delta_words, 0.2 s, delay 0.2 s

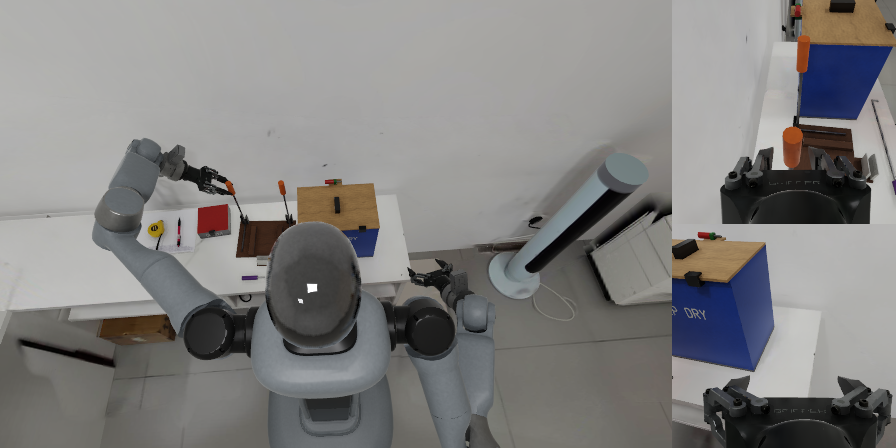R 288 1123 487, -27 60 75, 95 5 31, 102. L -385 1064 755, 70 71 10, 14 0 -99, 43. Camera 1323, 0 87 50, 100 0 0

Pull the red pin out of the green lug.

L left 13 up 16 near 2 tipaway 0 open 1
